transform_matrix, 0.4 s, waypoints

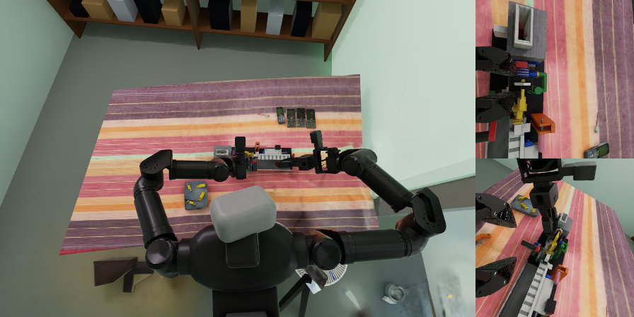R 356 -195 254, 23 71 -67, 38 -70 -61, 48. L 434 -13 138, 50 -2 -87, -6 -100 -1, 24. Camera 66 0 1286, 30 0 -96, -5 -100 -2
right matrix: 0.897 0.381 0.225 0.356 0.120 -0.699 0.705 -0.195 0.426 -0.605 -0.673 0.254; gripper: 0.048
left matrix: 0.864 -0.063 0.500 0.434 -0.060 -0.998 -0.022 -0.013 0.500 -0.011 -0.866 0.138; gripper: 0.024

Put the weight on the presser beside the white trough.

right gripper: 0.049
left matrix: 0.863 -0.064 0.502 0.433 -0.060 -0.998 -0.024 -0.014 0.502 -0.009 -0.865 0.131; gripper: 0.000
